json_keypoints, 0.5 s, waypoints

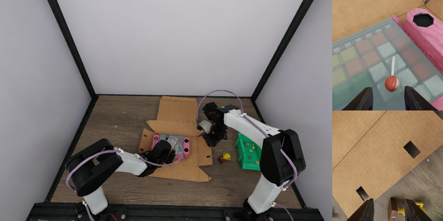R 309 -184 92, 5 -2 -100, 66 -75 5, 27. L 300 17 43, 68 -44 -58, -56 -83 -3, 28. Camera -130 48 804, 68 0 -73, 2 -100 1
{"right": {"points": [303.4, -181.4, 211.9, 293.9, -166.6, 90.9, 324.8, -201.9, 93.3]}, "left": {"points": [217.9, 70.6, 112.3, 286.5, -2.5, 42.2, 313.5, 37.3, 43.7]}}

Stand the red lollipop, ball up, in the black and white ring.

{"right": {"points": [300.2, -229.7, 224.1, 305.9, -213.7, 102.9, 316.5, -260.5, 106.8]}, "left": {"points": [219.6, 65.7, 121.9, 295.1, -10.5, 63.0, 321.1, 30.2, 63.5]}}
